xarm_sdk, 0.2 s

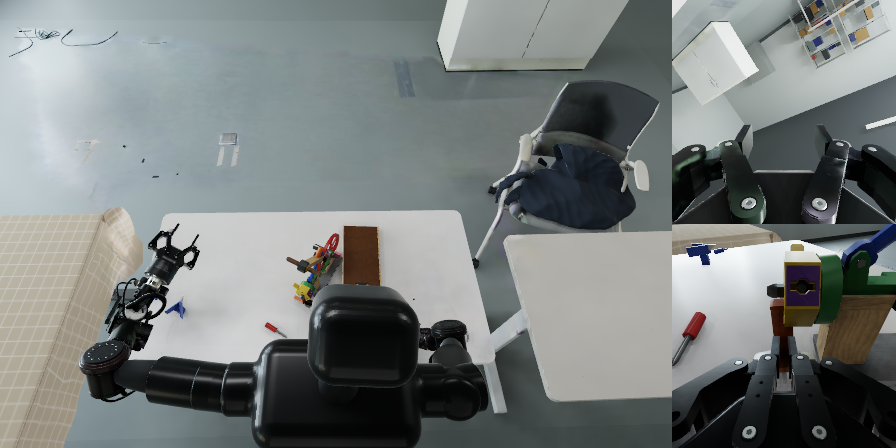R 334 86 40, 44 85 -30, 89 -46 0, 10. L 465 455 280, 95 -31 1, 26 83 50, 61. Camera -134 13 1267, 54 -1 -84, 1 -100 2
right.set_servo_cartesian([334.2, 86.5, 39.8, -179.6, -72.8, 62.0])
right.set_gripper_position(95)
left.set_servo_cartesian([464.8, 454.6, 279.8, 89.2, 60.0, 71.3])
left.set_gripper_position(586)

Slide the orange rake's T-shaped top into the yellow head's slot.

right.set_servo_cartesian([334.2, 86.7, 39.9, -179.3, -73.0, 62.2])
right.set_gripper_position(0)
left.set_servo_cartesian([464.7, 454.6, 279.8, 89.3, 60.0, 71.5])
left.set_gripper_position(589)
